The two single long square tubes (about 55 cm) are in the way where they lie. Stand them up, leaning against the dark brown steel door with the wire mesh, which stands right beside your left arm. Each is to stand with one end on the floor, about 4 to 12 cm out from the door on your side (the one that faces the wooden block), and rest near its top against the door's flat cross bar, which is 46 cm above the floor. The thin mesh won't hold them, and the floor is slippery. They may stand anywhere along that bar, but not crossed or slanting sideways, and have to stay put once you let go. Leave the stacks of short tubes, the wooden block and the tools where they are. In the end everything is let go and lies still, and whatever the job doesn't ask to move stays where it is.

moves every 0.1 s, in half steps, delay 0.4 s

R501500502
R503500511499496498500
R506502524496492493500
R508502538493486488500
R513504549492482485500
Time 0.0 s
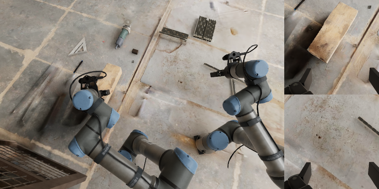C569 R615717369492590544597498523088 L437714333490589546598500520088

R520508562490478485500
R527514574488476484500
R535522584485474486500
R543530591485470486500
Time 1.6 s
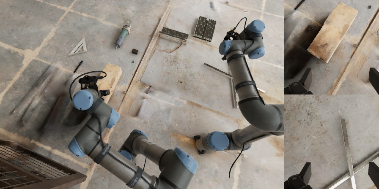C569 R651744420496599511563494577088 L437714333490589546598500520088

R532526513498492501500
R513512506
R503502503
hold
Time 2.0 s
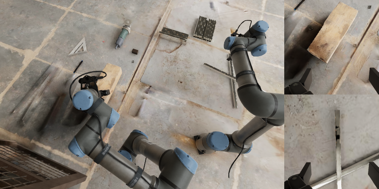C569 R665756428493600505552499585088 L437714333490589546598500520088

hold
hold
hold
R505516497497502497500
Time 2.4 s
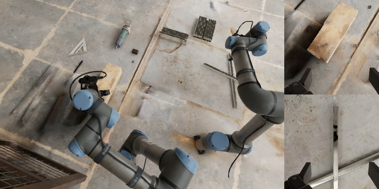C569 R668759429492600504550500587088 L437714333490589546598500520088

R519556491488504484500
R541608480476504468500
R558646470467504454500
R567658460465502447500
R567648458466500443500
R563624461471496446500
R550592468477494454500
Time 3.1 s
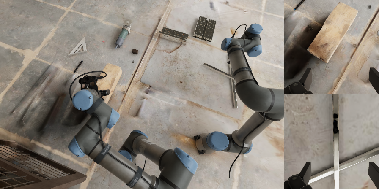C569 R672771427505600495552502586088 L437714333490589546598500520088

R533556480486494469500
R515524492494496486500
R504506499
hold
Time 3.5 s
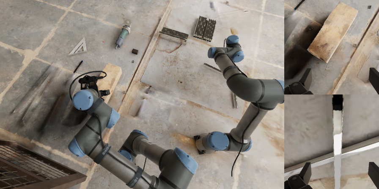C569 R684796419538589476552501585088 L437714333490589546598500520088

hold
hold
R503504497
R505510495
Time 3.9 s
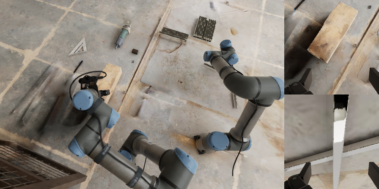C569 R687801418547584473550500587088 L437714333490589546598500520088

R508514494500500500491
R510518494500502500491
R513522491500502500484
R515528490500500500492
R516528488498500499485
R515530490498500499492
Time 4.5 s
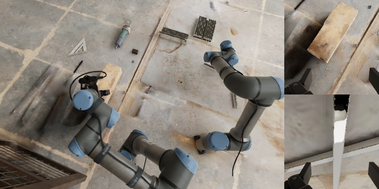C569 R688802417547584473550500587084 L437714333490589546598500520088

R515528490498500499485
R515530490500500500492
R513522491500500500460
R508514494500500500460
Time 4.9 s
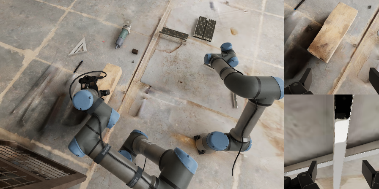C569 R690807416547584473550500586068 L437714333490589546598500520088

R505506497500500500460
R502504499500500500460
R502502499501500498476
R501502498498500499480
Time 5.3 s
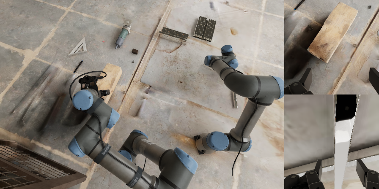C569 R693811414547584472551500586048 L437714333490589546598500520088

R501502498498500499480
R499502498500500500480
R500492500
R499482498
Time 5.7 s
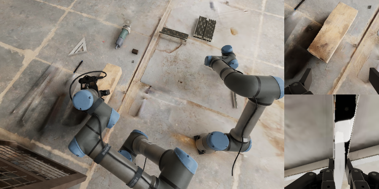C569 R693812414547584473550500586020 L437714333490589546598500520088

R500470500
R499464502499500498490
R499466502
R499466502
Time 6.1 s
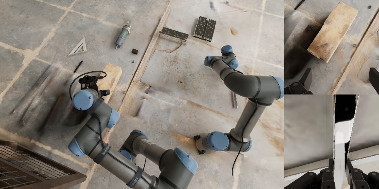C569 R693811414547584473550500586020 L437714333490589546598500520088

R501464502501500498490
R501464502
R501466502499500496490
R499464502497500495490
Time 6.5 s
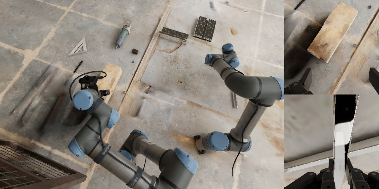C569 R693806414548583471550501586020 L437714333490589546598500520088

R499466502498500493490
R499466502497500495490
R501470502499500496490
R501478502
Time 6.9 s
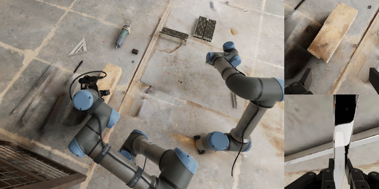C569 R693800414549582471551501586020 L437714333490589546598500520088

R502488501
R499494502
R499496502
hold
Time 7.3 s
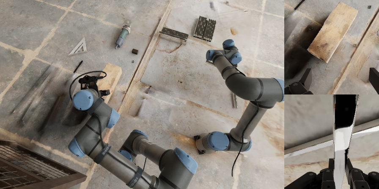C569 R693795414551580469551501586020 L437714333490589546598500520088

hold
hold
R497498503
R486496505502502499490
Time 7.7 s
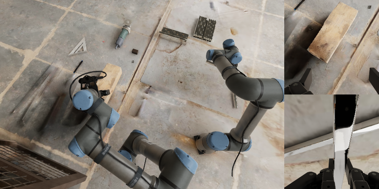C569 R693794414551580469551500586020 L437714333490589546598500520087

R473494509506506500490
R455492512510512503490
R438490516513516506490
R422486518517518507490
R407482520519520507490
R395480521521524508490
R383478519520528510490
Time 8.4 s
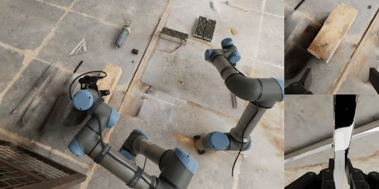C569 R688793416549582470555497584020 L437714333490589546598500520087

R371472516522532510490
R359468513522534512490
R348464510521538514490
R341460504518540517490
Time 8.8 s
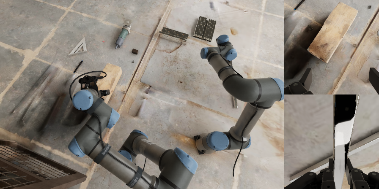C569 R670790419542587474566490575020 L437714333490589546598500520087

R333454497516542519490
R327448488512542518490
R323444480510544517490
R319438471505546518490
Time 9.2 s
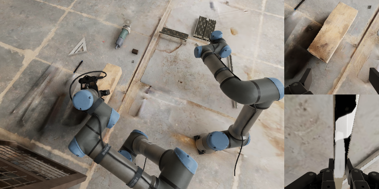C569 R645785422529593478582487556020 L437714333490589546598500520087

R319436463503546519490
R320430452499546520490
R323426443495546519490
R329422434491546518490
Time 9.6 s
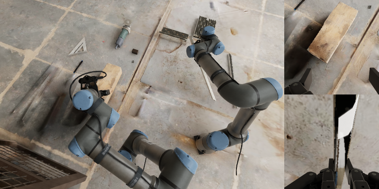C569 R613775419513597480595494531020 L437714333490589546598500520087

R335420428487544517490
R344418420483542516490
R349414415481540516490
R361414410478538513490
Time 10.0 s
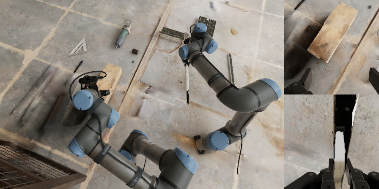C569 R580763411495597478600506502020 L437714333490589546598500520087

R370414406476536510490
R383416405475532510490
R393416406475530508490
R407420408474526505490
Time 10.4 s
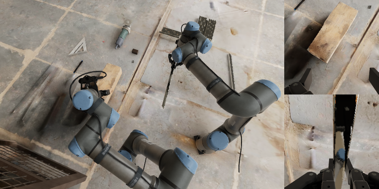C569 R552748396478593471596514474020 L437714333490589546598500520087

R419424411474524503490
R429430418474520503490
R440434425477518502490
R450442434479516500490
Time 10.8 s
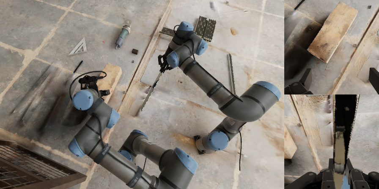C569 R531732379467587463587513453020 L437714333490589546598500520087

R460452441482514499490
R469462454485510500490
R479470465489506501490
R487480480494504500490
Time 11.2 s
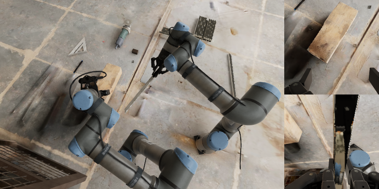C569 R518720364460580454580506441020 L437714333490589546598500520087

R492490490
R497498497
hold
hold
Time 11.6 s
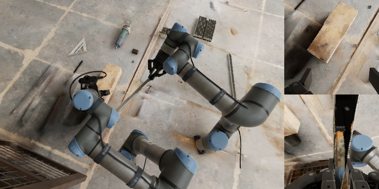C569 R513714356458576450576500436020 L437714333490589546598500520087

hold
L509496505500504500500
L534488520500516500500
L572476541500532500500
L611466556500548500500
L643458560500558500500
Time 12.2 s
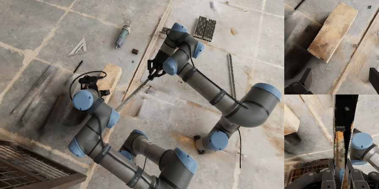C569 R512713356457575450576500435020 L437714333491589546598500520087

L667454556500566500500
L682452548500570500500
L686454533500570500500
L680458517501564498500
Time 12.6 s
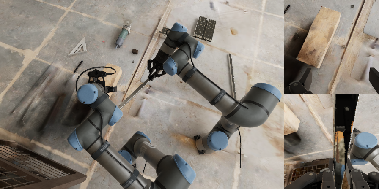C569 R512713356457575450576500435020 L451709340500589546600500499087

L659466504501556498500
L625474497501544498500
L580482495500528500500
L537492496500512500500
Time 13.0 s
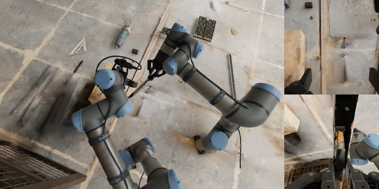C569 R512713356457575450576500435020 L484701348520589542590500457087

L509498498
hold
hold
hold
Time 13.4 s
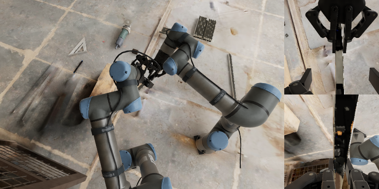C569 R512713356457575450576500435020 L505696347530588536577500436087

hold
L500506500
L502512501
L501518502500500500493
L502520501500500500493
L500524500500500500487
L500528500500500500493
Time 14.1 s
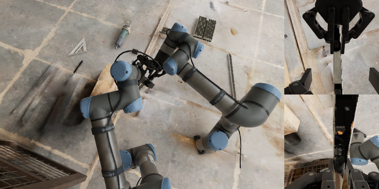C569 R512713356457575450576500435020 L505697347531588536576500435087

L499520502500500500494
L499522502500500500493
L501524502500500500494
L502522501500500500494
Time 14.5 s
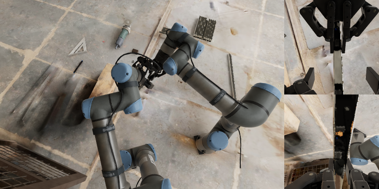C569 R512713356457575450576500435020 L505701348531588535576500435078

L502520501500500500494
L500524500500500500494
L500520500500500500494
L500520500500500500493
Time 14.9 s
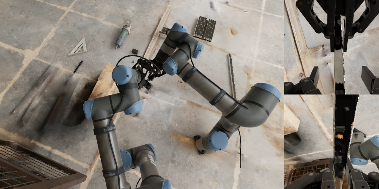C569 R512713356457575450576500435020 L505705348531588535576499435068

L499524502500500500494
L499522502500500500494
L501512502500500500460
L503504503502500501460
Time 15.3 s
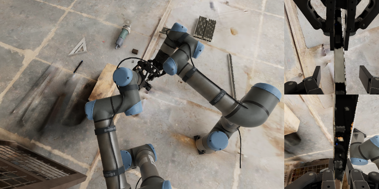C569 R512713356457575450576500435020 L506709348531588535576499435062

L503504503500500500460
L502502501500500500460
L500500500500500500473
L500498500500500500480
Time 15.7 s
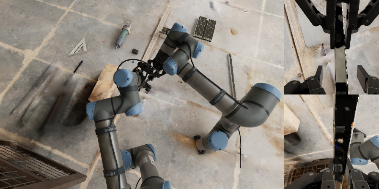C569 R512713356457575450576500435020 L506712348531588535576499435049

L500498500500500500480
L500498500500500500480
R502498501500500500540
R502498501500500500540
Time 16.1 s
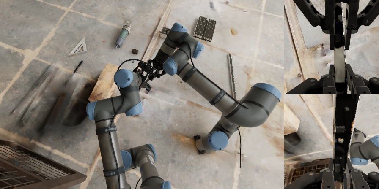C569 R512713356457575450576500435020 L506713348531588535576499435020

R502498501500500500540
R501496502500500500540
R505488505500500500540
R506482508500500500533
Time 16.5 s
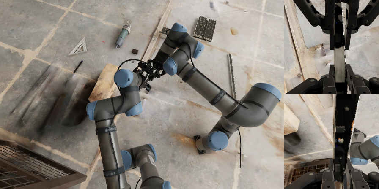C569 R512713356458575450576499435025 L506713348531588535576499435020

R508480510500500500520
R508482510500500500507
R506484510
R506484508
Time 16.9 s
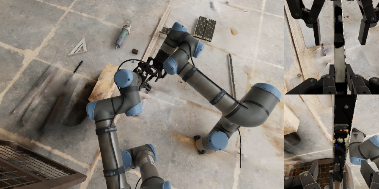C569 R513712356458575450576499435074 L506713348531588535576499435020

R504488507
R505488505
R505490505
R505490505
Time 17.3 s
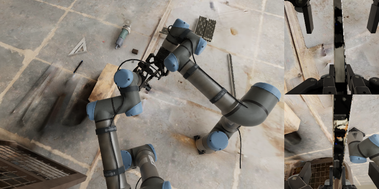C569 R514708358458575450576499435088 L506712348531588535576499435020

R504492507
R503492505
R503492505
R503494505
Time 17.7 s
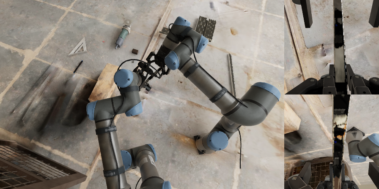C569 R515706358458575449576499435088 L506712348531588535576499435020

R503494505
R503496503
R503496503
R503496503
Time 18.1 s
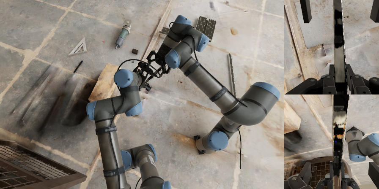C569 R515705359458575449576499435088 L506712348531588535576499435020

R503494505
R501496504
R501496504
R501496502
